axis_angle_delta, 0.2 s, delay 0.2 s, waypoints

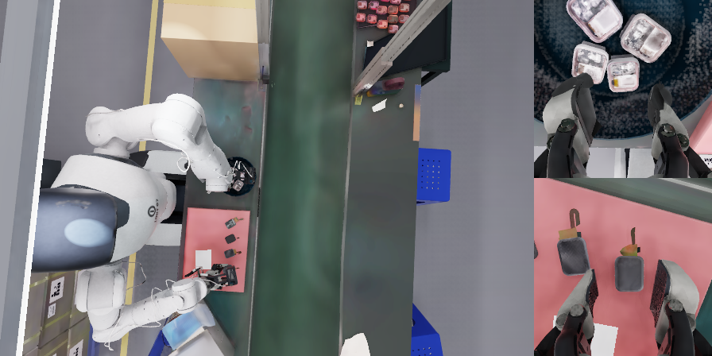R 329 -272 70, 50 15 -86, 26 -97 -1, 51. L 313 127 69, 6 1 -100, 5 -100 -1, 46. Camera 480 83 1281, 0 5 -100, 100 7 0

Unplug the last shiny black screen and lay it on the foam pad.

right position: 0.4 -0.2 5.6; rotation: -0.13 -0.95 0.27 1.4; gripper: 5.2
left position: 0.4 -0.1 5.9; rotation: -0.70 -0.71 0.00 0.7; gripper: 4.7
